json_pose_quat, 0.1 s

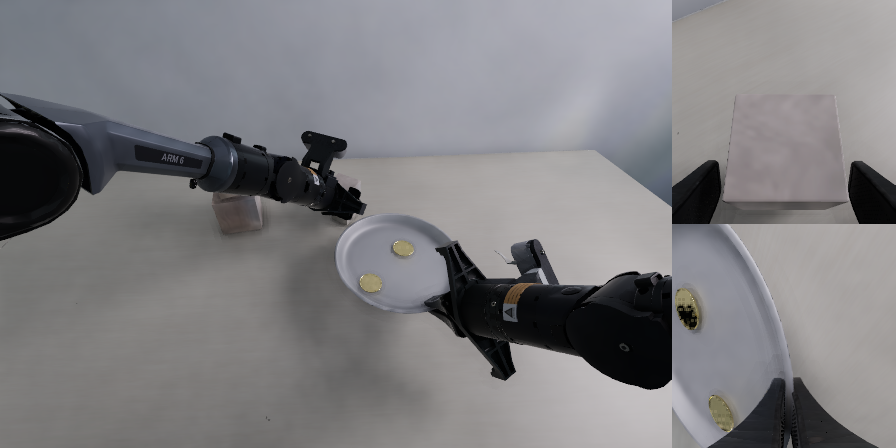R 245 -151 67, 55 34 -76, -66 -38 -65, 2. L 481 -17 67, 61 -41 -68, -55 -83 0, 73. Camera 16 -16 443, 72 1 -69, -1 -100 -2
{"right": {"position": [0.245, -0.151, 0.067], "rotation": [0.303, -0.814, 0.467, -0.166], "gripper": 0.002}, "left": {"position": [0.481, -0.017, 0.067], "rotation": [0.116, 0.877, -0.263, 0.385], "gripper": 0.073}}

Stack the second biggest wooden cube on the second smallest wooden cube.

{"right": {"gripper": 0.000}, "left": {"position": [0.452, 0.009, 0.108], "rotation": [0.116, 0.883, -0.247, 0.383]}}
